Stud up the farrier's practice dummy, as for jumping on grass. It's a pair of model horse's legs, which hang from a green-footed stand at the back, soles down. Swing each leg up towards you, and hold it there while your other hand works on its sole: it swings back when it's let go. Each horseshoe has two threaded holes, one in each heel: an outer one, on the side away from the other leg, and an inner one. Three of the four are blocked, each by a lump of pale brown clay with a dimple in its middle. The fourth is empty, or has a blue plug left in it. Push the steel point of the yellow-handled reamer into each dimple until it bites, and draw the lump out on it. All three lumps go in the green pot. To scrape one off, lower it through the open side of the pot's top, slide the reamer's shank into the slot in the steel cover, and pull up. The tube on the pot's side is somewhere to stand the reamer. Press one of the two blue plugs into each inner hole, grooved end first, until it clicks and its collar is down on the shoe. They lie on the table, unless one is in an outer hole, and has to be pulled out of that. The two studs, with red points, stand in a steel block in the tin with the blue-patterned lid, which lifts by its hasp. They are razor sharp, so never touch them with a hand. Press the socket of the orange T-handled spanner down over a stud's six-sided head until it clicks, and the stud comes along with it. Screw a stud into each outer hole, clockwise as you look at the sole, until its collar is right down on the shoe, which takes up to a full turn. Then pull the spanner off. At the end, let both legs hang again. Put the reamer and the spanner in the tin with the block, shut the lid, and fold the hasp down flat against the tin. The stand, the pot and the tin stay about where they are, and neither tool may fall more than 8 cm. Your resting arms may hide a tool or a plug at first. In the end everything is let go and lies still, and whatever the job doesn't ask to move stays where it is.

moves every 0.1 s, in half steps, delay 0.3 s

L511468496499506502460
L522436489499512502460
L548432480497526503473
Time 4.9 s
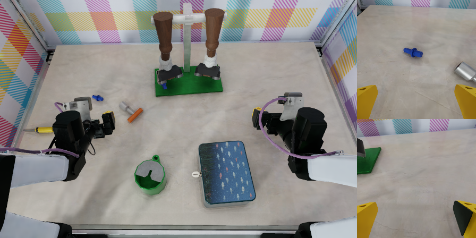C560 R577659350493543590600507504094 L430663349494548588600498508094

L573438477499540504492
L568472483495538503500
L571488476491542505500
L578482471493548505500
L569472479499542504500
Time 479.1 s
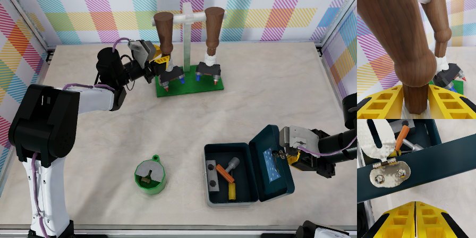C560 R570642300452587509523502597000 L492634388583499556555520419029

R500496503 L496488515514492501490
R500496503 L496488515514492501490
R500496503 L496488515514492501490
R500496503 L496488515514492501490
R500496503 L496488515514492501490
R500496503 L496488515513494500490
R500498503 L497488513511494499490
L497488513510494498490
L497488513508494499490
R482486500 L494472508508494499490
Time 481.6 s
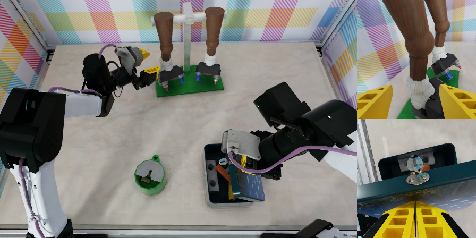C560 R540639295466594501517505598000 L482636382582503558556518419050

R468530526509510486500 L537484417492512519500
R467536522507508485500 L539502405485512524500
R468540520506508487500 L534502401487512525500
R474538520507508488500 L524502401488512527500
R476540519507508488500 L519508401488510527500
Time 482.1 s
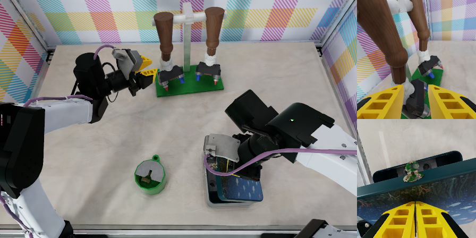C560 R533645296473596501520505598000 L485631369585511552550518415029

R482542516506506487500 L511514401488510527500
R487544513506506487500 L507520400488510527500
R490542510506504487500 L501522400488510527500
R494542508506504487500 L497522399490510528500
R496542507504504488500 L494522397491512526500
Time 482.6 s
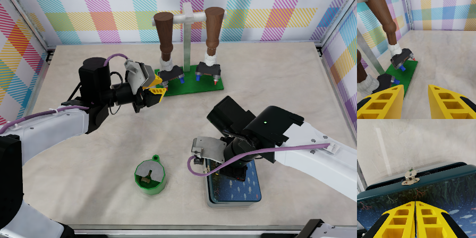C560 R528651298478597501521504598000 L492632351587528540538513408029

R499542507503504487500 L491524397491512526500
R501540506504504488500 L487526396493514525500
R502540504504502488500 L482528395493514525500
R503538503505502491500 L480528395493514525500
R505532504505502491500 L475528394494516526500
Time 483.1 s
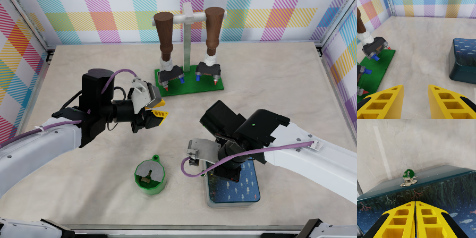C560 R526655298480598501522503597000 L493635333586542528527508404029

R505530504505502491500 L474528393495516525500
R505530504505502491500 L471530399494516523500
R505530504505502491500 L475526423498512519500
R505530504505502491500 L475522436499512517500
R505530504505502491500 L476522441500510516500
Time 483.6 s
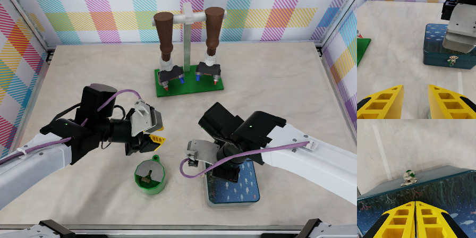C560 R526656298480598501522503598000 L491639315583554515516503401029

R505530504505502491500 L476518441501510514500
R505530504505502491500 L477516445501510511500
R505530504505502491500 L481514454501508511500
R505530504505502491500 L482514459502508510500
R505530504503502490500 L484514463504506508500
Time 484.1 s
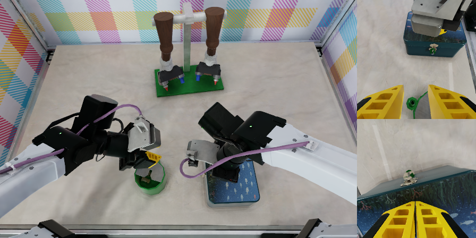C560 R526656298480598501522503598000 L489641305579561507510499401029

R505530504505502491500 L482512465504506508500
R505530504505502491500 L485510465504506508500
R505530504505502491500 L484510466505506507500
R505530504505502491500 L484508472505506507500
R505530504505502491500 L485508477506504505500
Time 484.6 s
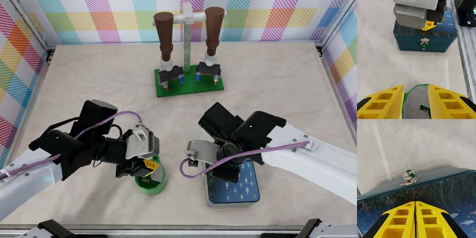C560 R526656298480598501522503598000 L488643301577563503507497400029

R505530504505502491500 L488508483506504505500
R505530504505502491500 L490506484507504504500
R505530504505502491500 L490506484507504504500
R505530504505502491500 L490506484507504504500
R505530504503502490500 L490506484507502504500
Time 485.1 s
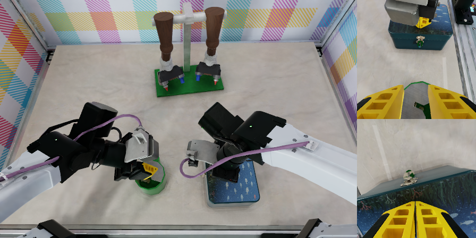C560 R526656298480598501522503598000 L487643299577564502506496400029

R505530504505502491500 L490506484507502504500
R505530504505502491500 L490506484507502504500
R505530504505502491500 L490504487507502504500
R505530504505502491500 L490504487507502504500
R505530504505502491500 L492502491506502502500
R505530504505502491500 L494504492
R505530504505502491500 L494504492
R505530504505502491500 L494504492
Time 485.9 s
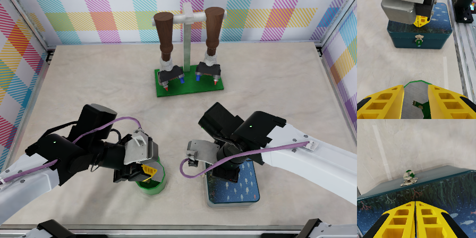C560 R526656298480598501522503598000 L487643298576565502506497400029

R505530504505502491500 L494504492
R505530504505502491500 L494504492
R505530504505502491500 L494504492
R505530504505502491500 L494504492
R505530504505502491500 L497502495
R505530504505502491500 L498502496
R505530504505502491500
R505530504505502491500
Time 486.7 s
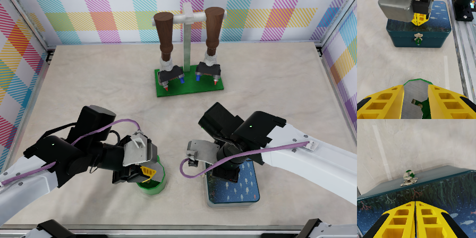C560 R526656298480598501522503598000 L486643297576565503505499400029

R505530504505502491500
R505530504505502491500
R505502504505502491500
R505472504503502490500
R506450505505504491500
R505430507506504492500
R521440515507516495516
R537448525508528496516
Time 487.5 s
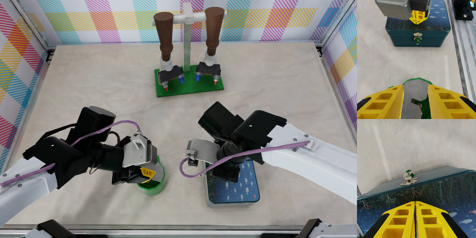C560 R525654299480598502522503598000 L486644297576565503505499400029

R552460537513540500527
R559466551517550504516
R560470557521552506524
R561478555521554506517
R562488553519554508524 L524510502500500500481
